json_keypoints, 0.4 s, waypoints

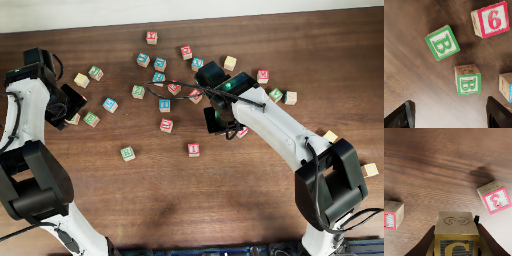R 338 -58 97, 8 1 -100, 15 -99 0, 29. L 398 360 91, 7 4 -100, 77 -64 3, 60. Camera 47 15 902, 34 2 -94, -5 -100 -4
{"right": {"points": [328.4, -59.2, 216.7, 333.9, -33.5, 97.0, 341.5, -82.1, 97.0]}, "left": {"points": [389.8, 355.3, 210.6, 429.0, 334.1, 92.1, 367.1, 385.2, 89.7]}}

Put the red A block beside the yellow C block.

{"right": {"points": [285.7, 77.5, 211.0, 296.7, 86.2, 91.4, 297.2, 66.2, 91.6]}, "left": {"points": [430.1, 484.4, 204.7, 477.9, 478.9, 88.0, 404.0, 505.9, 83.0]}}
